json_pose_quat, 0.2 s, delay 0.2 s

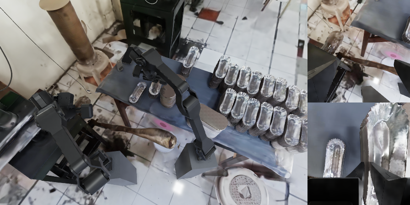R 389 -34 196, 30 -12 -95, -41 -91 -2, 6. L 230 334 243, 62 -6 -78, -10 -100 0, 84. Camera -153 -2 915, 48 -3 -87, -10 -99 -2
{"right": {"position": [0.389, -0.034, 0.196], "rotation": [0.026, 0.964, -0.209, 0.162], "gripper": 0.006}, "left": {"position": [0.230, 0.334, 0.243], "rotation": [0.015, 0.943, -0.045, 0.328], "gripper": 0.084}}

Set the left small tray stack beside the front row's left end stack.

{"right": {"position": [0.374, -0.144, 0.224], "rotation": [0.070, 0.959, -0.236, 0.141], "gripper": 0.000}, "left": {"rotation": [0.015, 0.943, -0.046, 0.328], "gripper": 0.085}}
